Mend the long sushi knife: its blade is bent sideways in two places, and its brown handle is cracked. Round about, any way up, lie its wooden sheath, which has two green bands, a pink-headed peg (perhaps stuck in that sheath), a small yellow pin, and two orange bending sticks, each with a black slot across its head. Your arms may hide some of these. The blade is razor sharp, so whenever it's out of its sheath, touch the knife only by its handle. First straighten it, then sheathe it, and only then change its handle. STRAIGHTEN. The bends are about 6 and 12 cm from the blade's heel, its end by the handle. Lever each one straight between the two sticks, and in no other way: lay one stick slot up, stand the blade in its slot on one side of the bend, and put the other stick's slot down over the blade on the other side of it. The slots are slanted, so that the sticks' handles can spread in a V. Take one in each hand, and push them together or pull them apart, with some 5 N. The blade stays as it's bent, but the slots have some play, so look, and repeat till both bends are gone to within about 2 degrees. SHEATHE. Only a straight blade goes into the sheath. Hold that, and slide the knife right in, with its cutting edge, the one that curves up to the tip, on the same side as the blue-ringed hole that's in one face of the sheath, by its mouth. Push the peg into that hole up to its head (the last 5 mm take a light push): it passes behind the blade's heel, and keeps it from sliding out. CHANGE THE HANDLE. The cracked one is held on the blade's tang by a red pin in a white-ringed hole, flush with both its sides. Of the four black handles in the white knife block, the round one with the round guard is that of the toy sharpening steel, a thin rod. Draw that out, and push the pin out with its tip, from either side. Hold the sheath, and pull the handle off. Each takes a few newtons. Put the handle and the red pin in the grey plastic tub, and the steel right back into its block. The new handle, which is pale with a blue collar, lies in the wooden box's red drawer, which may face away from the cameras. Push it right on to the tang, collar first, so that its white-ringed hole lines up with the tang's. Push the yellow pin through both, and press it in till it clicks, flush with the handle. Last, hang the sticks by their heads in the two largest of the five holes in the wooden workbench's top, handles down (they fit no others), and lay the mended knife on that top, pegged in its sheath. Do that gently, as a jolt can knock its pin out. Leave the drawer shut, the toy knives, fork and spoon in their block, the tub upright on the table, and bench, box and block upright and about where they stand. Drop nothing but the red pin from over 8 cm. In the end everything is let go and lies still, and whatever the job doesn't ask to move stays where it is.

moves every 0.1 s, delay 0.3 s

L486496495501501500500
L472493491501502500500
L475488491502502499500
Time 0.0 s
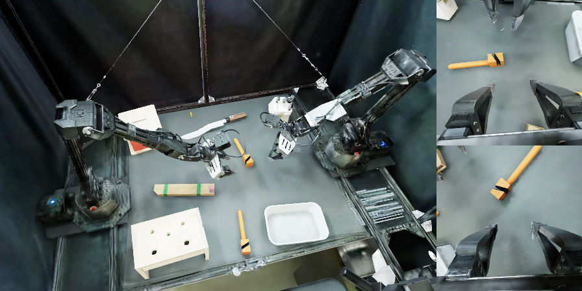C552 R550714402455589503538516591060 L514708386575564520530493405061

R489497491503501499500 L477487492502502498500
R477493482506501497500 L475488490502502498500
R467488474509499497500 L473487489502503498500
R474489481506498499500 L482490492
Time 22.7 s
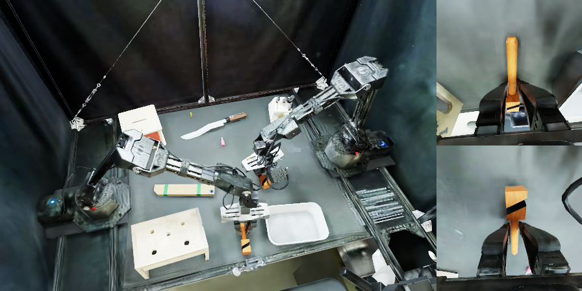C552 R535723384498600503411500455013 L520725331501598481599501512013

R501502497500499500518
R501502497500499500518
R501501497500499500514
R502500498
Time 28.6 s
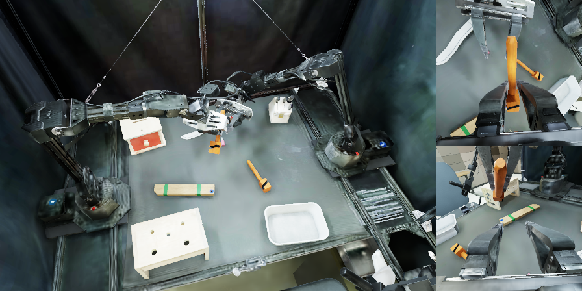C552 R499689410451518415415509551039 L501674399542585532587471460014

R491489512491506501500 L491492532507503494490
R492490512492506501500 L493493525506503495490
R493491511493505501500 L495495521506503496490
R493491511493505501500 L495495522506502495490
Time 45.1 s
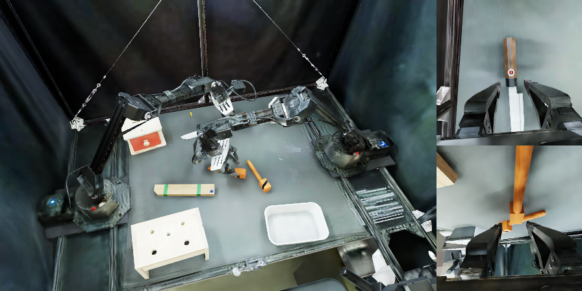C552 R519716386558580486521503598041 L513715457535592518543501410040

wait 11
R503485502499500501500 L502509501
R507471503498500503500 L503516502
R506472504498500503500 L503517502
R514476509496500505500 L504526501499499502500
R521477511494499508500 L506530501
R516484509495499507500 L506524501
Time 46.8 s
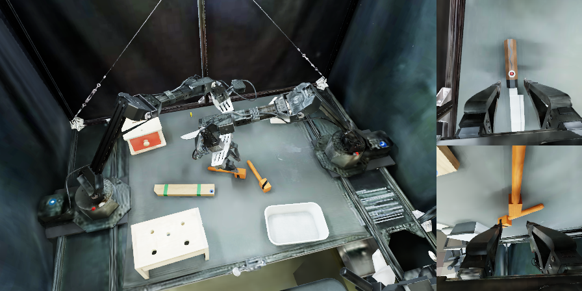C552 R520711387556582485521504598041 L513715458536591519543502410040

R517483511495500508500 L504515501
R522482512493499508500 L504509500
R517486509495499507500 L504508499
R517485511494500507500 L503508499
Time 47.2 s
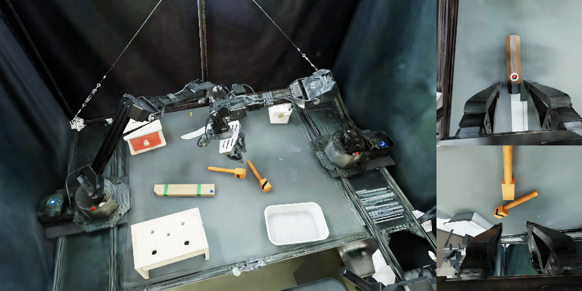C552 R525701391548586480521511597041 L514721459534592519544502410040

R521484513493499509500 L503508499
R515488510495499506500 L502506499
R515487512495499507500 L502503499
R518485514493498508500 L502501499
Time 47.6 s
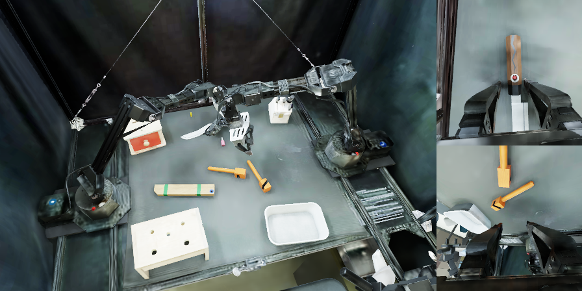C552 R532695394538589475518520596041 L514722459534592519544502410040

R520480519491499511500 L502500498500501500469
R519480523491500512500 L501501499500500500469
R518482523491500511500 L500501499500500500481
R517482522491500511500 L500501499500500500485
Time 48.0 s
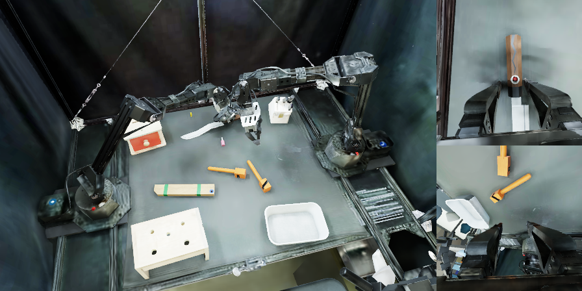C552 R537687399527591469514528595041 L514723459534592519544502410033

R515483523491499511500 L500500499500500500485
R514484524491499511500 L500500499500500500485
R512485525490499511500
R510485525490499511500
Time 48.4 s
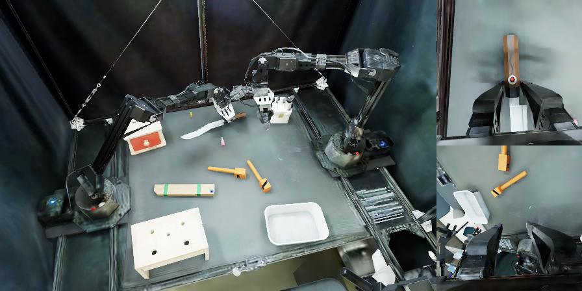C552 R543678408512591460509539592041 L515723459534592519544502410025

R509486527490499510500 L499487499
R508485527490499510500 L500471498
R507486528490499511500 L499459494504501501490
R505484529490499512500 L500448490509502501490
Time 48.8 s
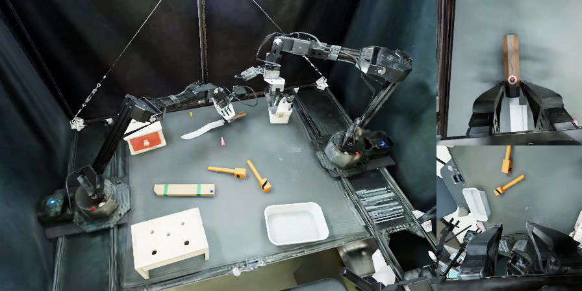C552 R548671417497588452500548588041 L515723459534592519544502410025

R501489520493499508500 L501457491508502500490
R498497510495499503500 L498464484511503502490
R495502503497499501500 L493468478514503504490
R494504501497498500500 L495470482513503502490
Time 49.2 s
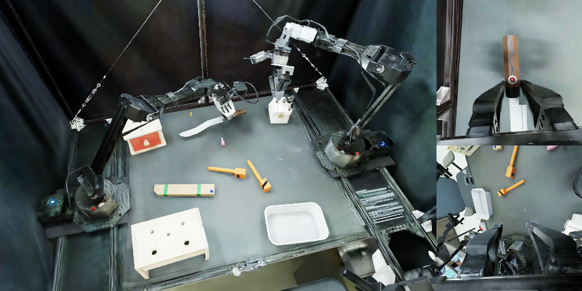C552 R552665427486582444493556583041 L514714456532592522543506410025

R494505501497498500500 L497469479515504503490
R495505501 L495469477517503504490
R496504501 L496474484513502503490
R487510500498500502500 L499475480514504504490
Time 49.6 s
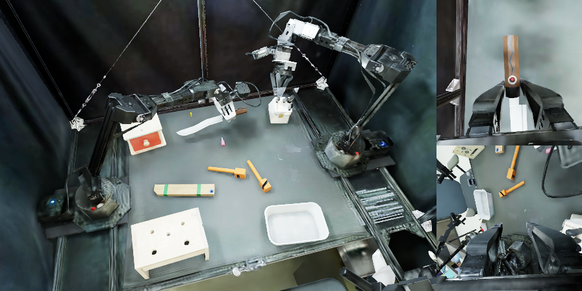C552 R552663428484581443492557582041 L514707450529590532540518410025

R478517499497499505500 L496475478517503505490
R472522498496500507500 L498472474520504506490
R471524497495500506500 L503471470521506506490
R471525497495500506500 L503474471521505506490
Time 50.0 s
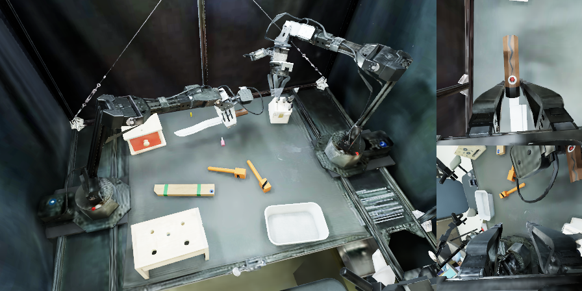C552 R550665429484579441491559581041 L513701442526586545536534413025

R472525497495499506500 L503477473521504507490
R474523496495499505500 L503480477520504507490
R479520496495500504500 L503481480518504506490
R482516496496500504500 L501484485515502505490
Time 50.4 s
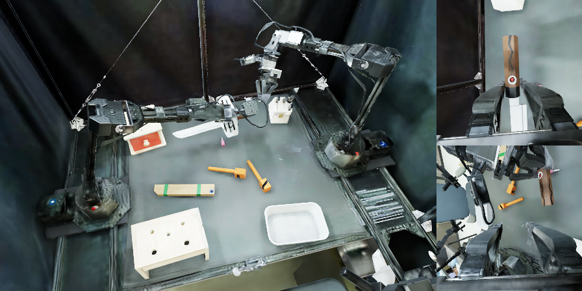C552 R538673429477574437485561578041 L515692430523573564529558424025

R489511497498500502500 L499487494510501503490
R492509497498500502500 L497492500506500501490
R493509497 L496494504503499500490
R492508497498500502500 L495495505
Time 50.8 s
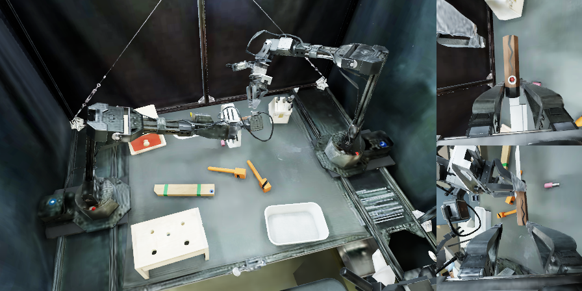C552 R530679428473570434481563575041 L517688421522562575521573434025

R494508497 L495495505
R494507497 L496495504
R494505497499500502500 L496496504
R494505497 L497497503
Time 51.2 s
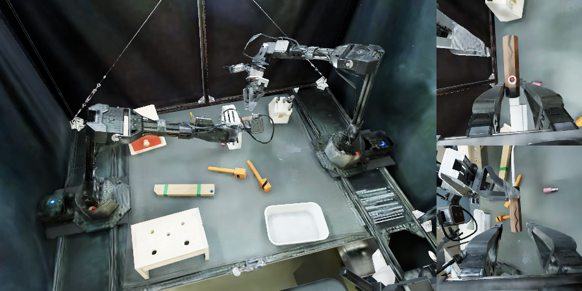C552 R527681428471568433480564574041 L517688420522560577520574436025

R494505498499500502500 L498499503
R497504498 L498499503
R499502498 L498500503
R501501498 L499499502
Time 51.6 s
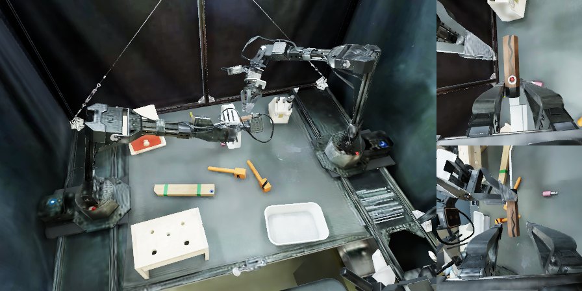C552 R525683428469567432479564573041 L517687421522559578520575437025

R501500498
R501501498
R501501498
R501501498
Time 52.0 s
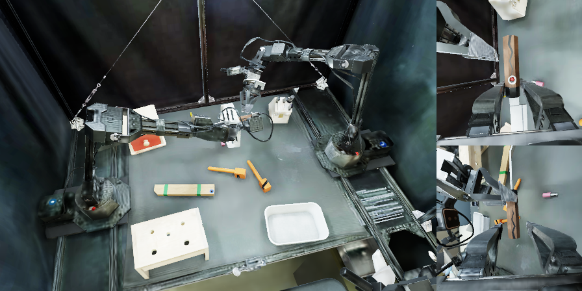C552 R524684428469566432478565573041 L516687421521559578521575437025

hold
hold
hold
hold
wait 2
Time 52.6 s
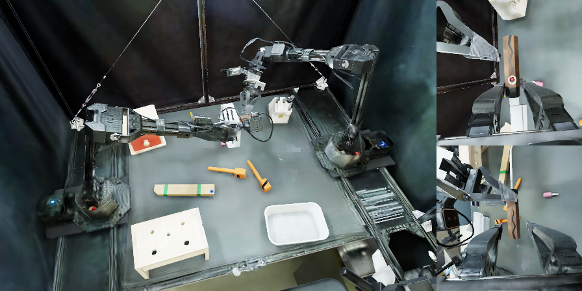C552 R524684428469566432478565573041 L516687421521559578521575437025

hold
R497503495502499499500
R493506491504498499500
R493505491503498499500
R494506492
R496508496
R496508496
R498508496
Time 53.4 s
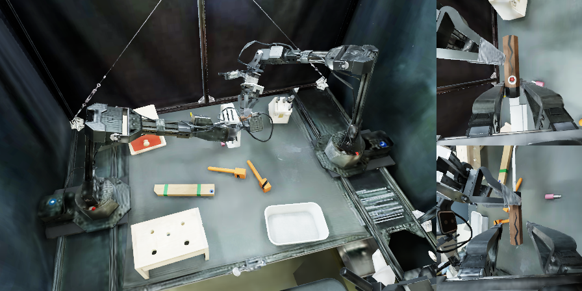C552 R522685424471568433476563574041 L516687421521559578521575437025

R498506496
R498507496
R497508495
R497508495
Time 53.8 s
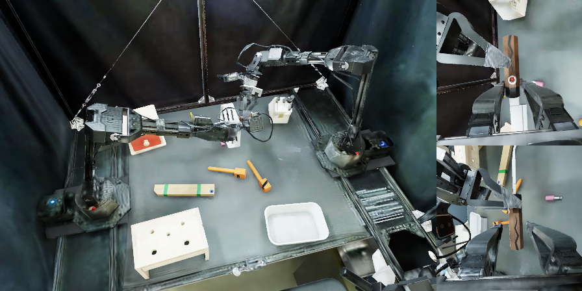C552 R521687423471569434476562575041 L516687421521559578521575437025

R497507496
R498505497
R499504499
R500504500
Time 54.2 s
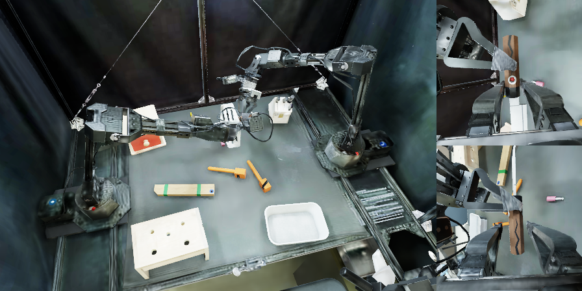C552 R521688422471569434477562575041 L516687421521559578521575437025

R500504500
R500502500
hold
R500500500500500500467
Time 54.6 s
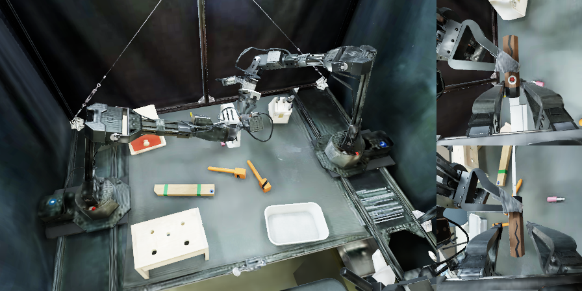C552 R520689421471569433477563575041 L516687421522559578521575437025

R500501500500500499467
R500500500500500500480
R500500500500500500485
R500499500500500500485
